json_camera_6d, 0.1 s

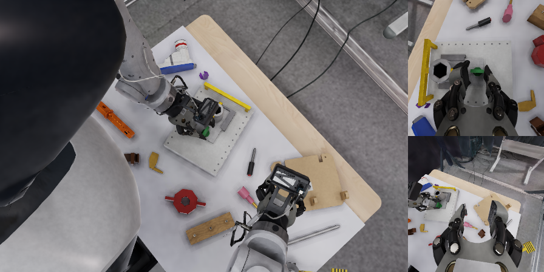R 184 92 873, 37 -65 66, 90 41 -10, 54. L 4 -14 1099, 67 50 55, -49 85 -18, 29. Camera 1115, 0 -26 -96
{"right": {"position": [0.184, 0.092, 0.873], "rotation": [0.206, -0.637, -0.743, 0.905, 0.413, -0.103], "gripper": 0.054}, "left": {"position": [0.004, -0.014, 1.099], "rotation": [0.559, 0.147, -0.816, -0.487, 0.855, -0.180], "gripper": 0.029}}

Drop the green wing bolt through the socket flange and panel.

{"right": {"position": [0.184, 0.092, 0.873], "rotation": [0.206, -0.637, -0.742, 0.905, 0.413, -0.103], "gripper": 0.054}, "left": {"position": [0.004, -0.014, 1.099], "rotation": [0.578, 0.116, -0.808, -0.437, 0.880, -0.186], "gripper": 0.023}}
